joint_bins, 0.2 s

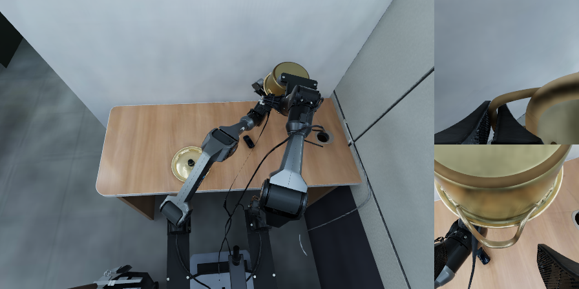R joints -22 75 -77 7 67 -1, 307 -232 276, 51 -5 -86, -29 -95 -11, 91. L joints -43 148 -111 0 -61 -68, 513 -291 242, 66 -57 49, -60 1 80, 9. Camera -171 11 931, 47 -1 -88, -4 -100 -1

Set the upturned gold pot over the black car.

127 128 129 131 129 128 255 128 128 128 128 128 128 0
